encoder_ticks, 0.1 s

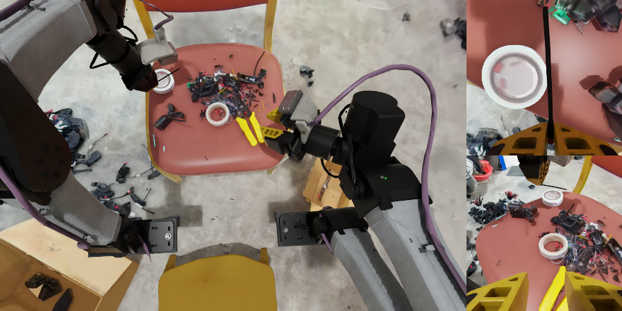R joints 4 46 23 -15 -48 -29, 226 -94 162, 48 77 -42, 84 -54 -1, 27. L joints -4 114 87 -61 11 57, 377 177 71, 2 -19 -98, -87 -48 8, 4. Camera 76 -4 607, 19 -3 -98, -5 -100 2
2089,2577,2315,1876,1506,1714,27,2007,3347,3033,1356,2169,2698,4

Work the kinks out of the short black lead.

2088,2579,2316,1880,1506,1715,27,2011,3376,3051,1380,2130,2674,0
